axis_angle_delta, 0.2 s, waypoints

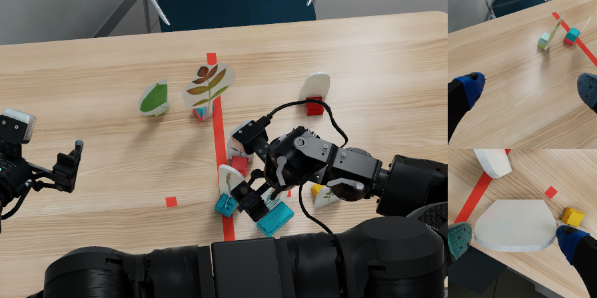R 244 -83 148, 18 10 -98, 58 -82 2, 80. L 342 260 219, 78 -41 -47, -46 -89 0, 92. Camera -154 39 1120, 44 -5 -90, -11 -99 0

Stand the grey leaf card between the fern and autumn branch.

right position: 3.8 -3.5 3.0; rotation: -0.29 -0.36 0.89 17.2; gripper: 3.9
left position: 0.0 0.0 0.0; rotation: -0.02 -0.98 0.21 0.2
